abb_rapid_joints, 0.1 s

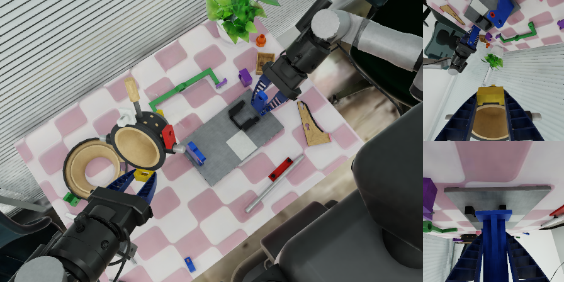R joints -38 -45 37 -67 -104 68 -3, 374 -114 75, -5 70 -71, -100 -7 0, 32. L joints 114 102 96 -118 178 40 -10, 339 237 342, 38 -75 -54, 72 61 -34, 38. Camera 153 208 1120, 20 -15 -97, -59 -81 0
T_ROB_R: MoveAbsJ [-37.9,-44.7,36.9,-67.0,-104.0,67.8,-2.8], vmax, fine, tool0;
T_ROB_R: g_MoveTo 32.1;
T_ROB_L: MoveAbsJ [113.7,101.9,95.9,-118.2,177.8,39.8,-10.2], vmax, fine, tool0;
T_ROB_L: g_MoveTo 37.9;

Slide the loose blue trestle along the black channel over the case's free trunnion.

T_ROB_R: MoveAbsJ [-40.9,-41.1,36.1,-55.0,-105.1,70.4,-10.1], vmax, fine, tool0;
T_ROB_R: g_MoveTo 0.0;
T_ROB_L: MoveAbsJ [92.1,98.0,65.2,-124.0,179.5,30.9,3.0], vmax, fine, tool0;
T_ROB_L: g_MoveTo 0.0;
